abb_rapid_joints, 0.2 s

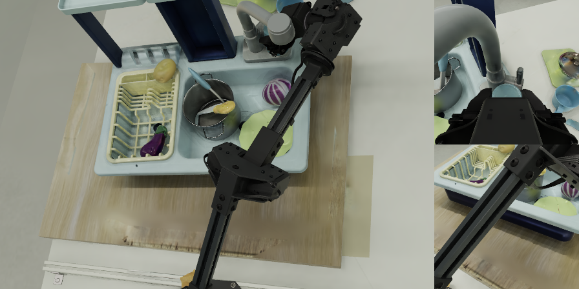R joints -28 51 -53 55 95 -90, 472 -103 142, 32 74 -59, 91 -41 -1, 36. Camera -2 -252 814, 35 30 -88, 11 -95 -28
MoveAbsJ [-28.0,51.0,-53.0,54.6,95.0,-89.8], vmax, fine, tool0;
g_MoveTo 36.0;

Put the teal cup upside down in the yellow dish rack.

MoveAbsJ [-30.1,52.7,-57.0,54.9,98.0,-88.4], vmax, fine, tool0;
g_MoveTo 0.0;
